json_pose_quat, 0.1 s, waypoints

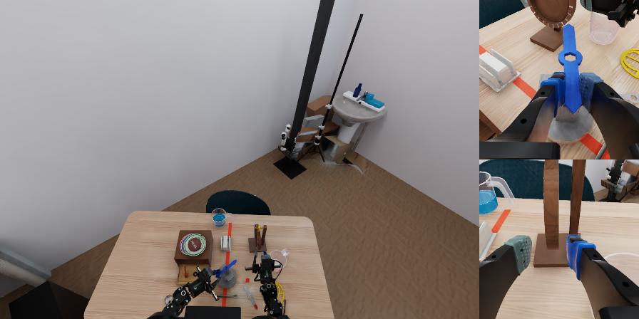R 350 -171 136, 96 10 -26, 10 -99 -2, 34. L 252 21 148, 61 -73 -30, -77 -64 0, 14. Camera -54 -70 1204, 71 1 -71, 2 -100 1
{"right": {"position": [0.350, -0.171, 0.136], "rotation": [0.038, -0.792, -0.034, -0.609], "gripper": 0.034}, "left": {"position": [0.252, 0.021, 0.148], "rotation": [0.251, 0.730, -0.344, 0.535], "gripper": 0.014}}

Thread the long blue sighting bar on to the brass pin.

{"right": {"rotation": [0.038, -0.791, -0.032, -0.609]}, "left": {"position": [0.251, 0.021, 0.140], "rotation": [0.251, 0.731, -0.347, 0.531], "gripper": 0.000}}
